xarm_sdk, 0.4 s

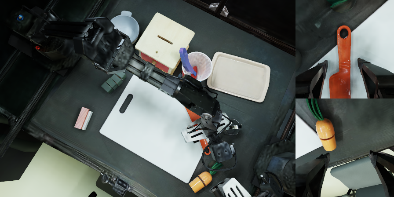R -186 -281 98, -22 12 -97, -48 -88 0, 68. L -32 -168 18, -26 -33 -91, -78 63 -1, 52. Camera -106 11 705, 14 8 -99, 49 -87 0
right.set_servo_cartesian([-185.8, -281.3, 97.7, 179.9, 14.4, -28.6])
right.set_gripper_position(845)
left.set_servo_cartesian([-31.7, -168.4, 18.3, -179.2, -24.9, -129.3])
left.set_gripper_position(648)

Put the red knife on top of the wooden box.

right.set_servo_cartesian([-185.7, -281.2, 98.0, 180.0, 14.5, -28.7])
left.set_servo_cartesian([-29.2, -164.0, 6.5, -180.5, -23.8, -128.7])
left.set_gripper_position(0)
